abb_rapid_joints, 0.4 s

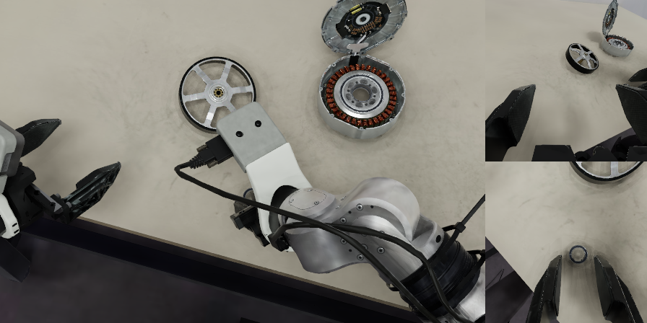R joints -47 -12 40 5 79 68 -46, 302 44 19, 44 36 -82, 62 -78 -1, 34. L joints 0 39 19 -6 -31 32 -48, 309 218 88, 77 -56 -30, -54 -83 16, 82. Camera 54 32 681, 40 4 -92, 11 -99 0
T_ROB_R: MoveAbsJ [-47.5,-12.0,39.9,4.6,79.2,67.9,-46.1], vmax, fine, tool0;
T_ROB_R: g_MoveTo 33.9;
T_ROB_L: MoveAbsJ [0.1,39.2,19.1,-5.6,-31.2,32.1,-47.5], vmax, fine, tool0;
T_ROB_L: g_MoveTo 82.4;

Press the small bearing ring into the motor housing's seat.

T_ROB_R: MoveAbsJ [-46.8,-12.3,42.2,6.0,75.4,65.1,-42.4], vmax, fine, tool0;
T_ROB_R: g_MoveTo 34.4;
